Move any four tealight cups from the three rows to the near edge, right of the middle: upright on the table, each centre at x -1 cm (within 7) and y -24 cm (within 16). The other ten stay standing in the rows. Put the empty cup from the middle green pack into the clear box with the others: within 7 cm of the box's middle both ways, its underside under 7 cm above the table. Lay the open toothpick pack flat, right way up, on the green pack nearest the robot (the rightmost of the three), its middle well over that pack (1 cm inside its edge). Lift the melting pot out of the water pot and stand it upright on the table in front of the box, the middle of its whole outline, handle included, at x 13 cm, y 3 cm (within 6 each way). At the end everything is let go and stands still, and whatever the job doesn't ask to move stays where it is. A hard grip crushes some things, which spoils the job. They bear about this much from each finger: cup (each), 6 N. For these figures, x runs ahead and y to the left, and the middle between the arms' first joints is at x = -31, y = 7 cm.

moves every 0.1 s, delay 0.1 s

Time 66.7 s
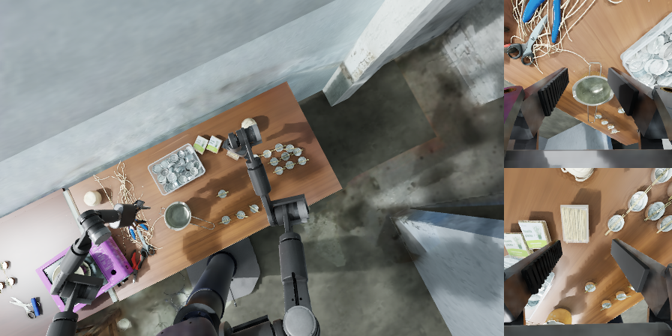C586 R484829287500600500591500458067e524774223 L388820217520598495526500597053e333769158

hold
hold
hold
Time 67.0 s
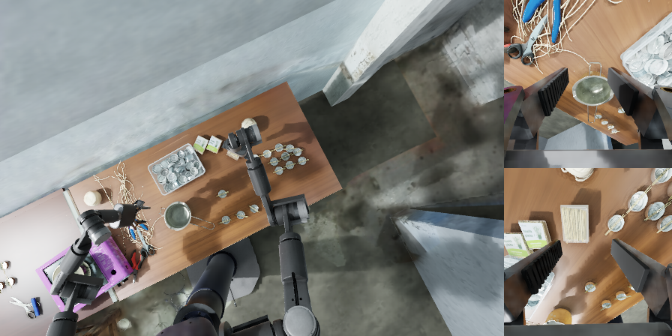C586 R484829287500600500591500458067e524774223 L388820217520598495526500597053e333769158

done
